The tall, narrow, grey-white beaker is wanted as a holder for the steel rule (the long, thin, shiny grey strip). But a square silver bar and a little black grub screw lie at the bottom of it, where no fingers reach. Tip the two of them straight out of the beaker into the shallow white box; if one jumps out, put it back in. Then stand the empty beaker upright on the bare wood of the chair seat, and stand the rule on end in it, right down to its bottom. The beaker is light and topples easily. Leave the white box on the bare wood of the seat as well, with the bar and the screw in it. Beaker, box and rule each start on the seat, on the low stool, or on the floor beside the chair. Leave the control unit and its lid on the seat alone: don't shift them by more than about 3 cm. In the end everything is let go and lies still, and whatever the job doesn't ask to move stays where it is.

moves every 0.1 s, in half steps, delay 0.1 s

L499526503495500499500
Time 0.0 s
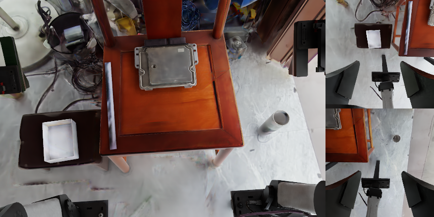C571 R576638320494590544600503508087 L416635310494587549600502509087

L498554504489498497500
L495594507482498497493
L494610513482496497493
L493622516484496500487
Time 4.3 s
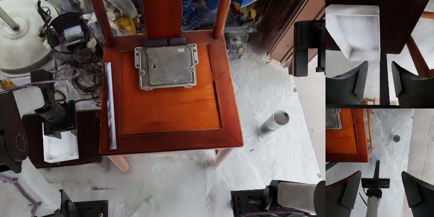C571 R576638320494590544600503508087 L417734306499600496599501516050

L498588508505498501495
L496582521511498503491
L492574530515498503494
L491548536516498504488
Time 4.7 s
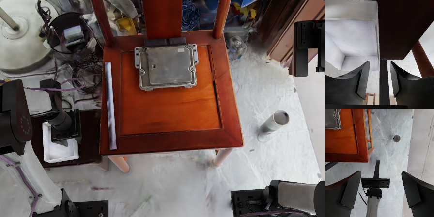C571 R576638320494590544600503508087 L418747302500600491599501516040

L492526535515498503492
L491506533515498503485
L494502529513498502489
L494498525511498503483
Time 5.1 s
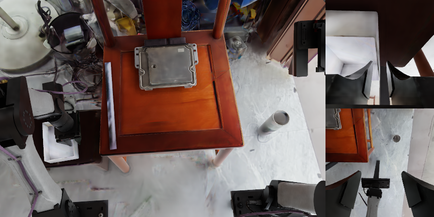C571 R576638320494590544600503508087 L417750304500600493599501516022

L494496525511498503489
L494496525511498503481
L494496525511498503487
L494494525511498503500
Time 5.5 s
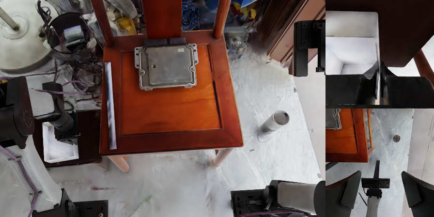C571 R576638320494590544600503508087 L417750304500600493599501516001

L494494525511500503500
L495494524511500503500
L494494522510500501500
L496476521510500501499
L495462519510500501499
L496440516507500500499
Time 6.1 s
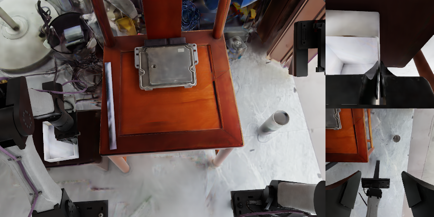C571 R576638320494590544600503508087 L417748306499600497599501516001

L499428503
L504430486
L506434475489500497499
L506456471486500496499
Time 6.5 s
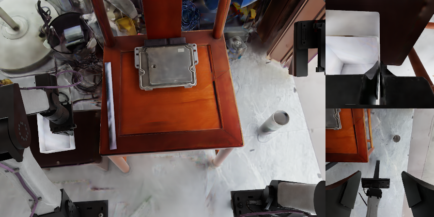C571 R576638320494590544600503508087 L416739310497600504599502516001

L507472473486500496499
L506484478489500497499
L503486482491500496499
L504486486492500498499
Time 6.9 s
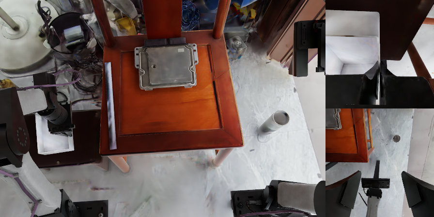C571 R576638320494590544600503508087 L416737308498600502599502516001

L504486486492500498499
L503488489495500499499
L501488497
L500492500
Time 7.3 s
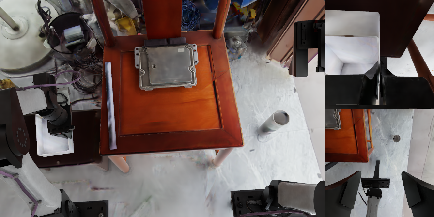C571 R576638320494590544600503508087 L417736306499600499599502516001

hold
hold
hold
hold
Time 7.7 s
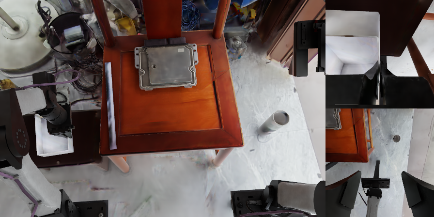C571 R576638320494590544600503508087 L417735306499600498599501516001

hold
R514522508494508506500 L509474504503510501499
R529542513486516513500 L518446508503520501499
R549578525476530523500 L537400511506536503499
R563602537472538531500 L549372513507550505499
R570620540468544537500 L563356505506560506499
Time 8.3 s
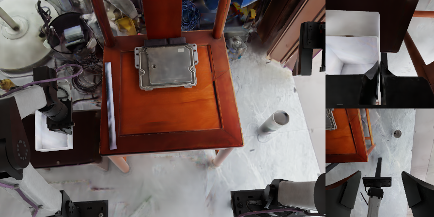C571 R584648322492594534599510494087 L421722310498600504600502504001

R571626542470548541500 L570354494502566508499
R569626538473550541500 L588370481496570509499
R567628535474550543500 L602386473492574510499
R566630529476550542500 L622414470490576511499
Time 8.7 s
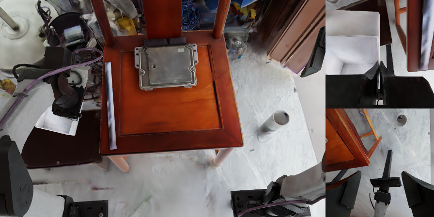C571 R598669327482596519590524465087 L437698313498599513595506469001

R564632525476550542500 L632434472490574511499
R561636517476552542500 L640454474490572511499
R557636515474552543500 L644464481492570510499
R554636510476554542500 L646484484491566512499
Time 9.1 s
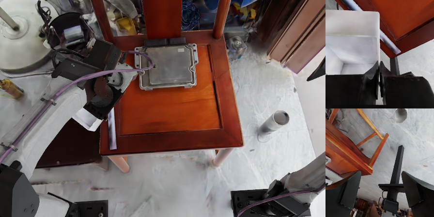C571 R611693330467594512572533439087 L462685310502599514574508434001

R554634510477554539500 L648502483487566514499
R554630513478556538500 L639516484489562516499
R554628513480556537500 L631520486490558515499
R545632506478558538500 L610526489491552517499
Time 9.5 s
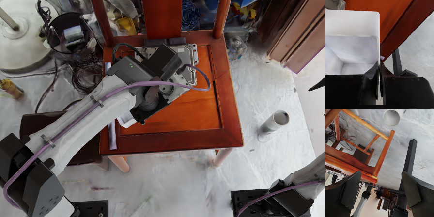C571 R622717330454588510546533418087 L488683307503599511547508412001

R538634498477558539500 L593532492491548517499
R529636494476560542500 L571542495491542517499
R524636493476562542500 L558548496490538518499
R508638490473564546500 L542552501490532518499
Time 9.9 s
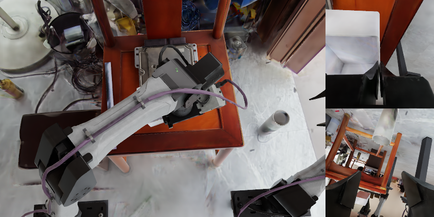C571 R630743329444581515516528405087 L503684306502600508527508404001

R497638490472566547500 L534554503491528517499
R472626496471562549500 L523554503491524517499
R451614499470558552500 L518554503490522515499
R442580508475548549500 L515556505490520515499
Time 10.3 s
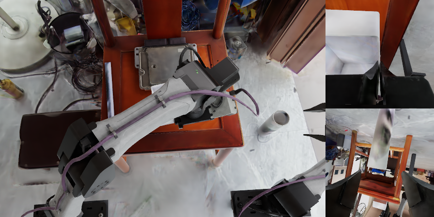C571 R630768326436573523483516403087 L508688306499600506516506402001

R444552514479542543500 L510558506490520515499
R457514514485530534500 L506560503492518514499
R476492514491520524500 L503558501492516514499
R485484511494512517500 L503558501493512511499
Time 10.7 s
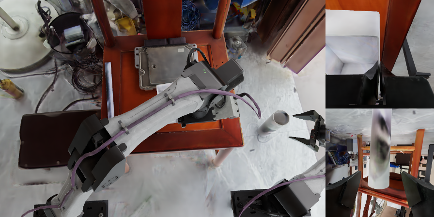C571 R625776327431567528468506406087 L510692307496600504510504401001

R484486505496508516500 L503560501494510510499
R479488500494506517500 L503566501495508507499
R477488497494506517500 L503574501495506507499
R476488495493504516500 L503582501495506507499
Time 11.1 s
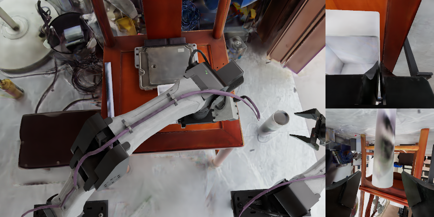C571 R626776328432566531465507407087 L509694307494600503509503400001

R476486491493502516500 L506584503497506506499
R478488490492500514500 L507582505499506505499
R481492491493500511500 L507580505499506505499
R487494494495500507500 L506570503498506504499
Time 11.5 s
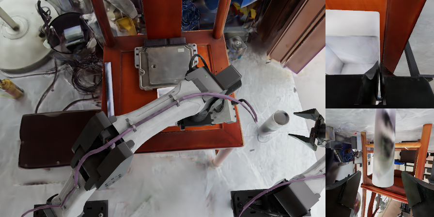C571 R624775327428563530464503407087 L509699307494600502508503400001

R497494499 L506562503498506504499
R501496502 L505556501499506505499
L505552501497504506499
R504498502 L503552501497504506499
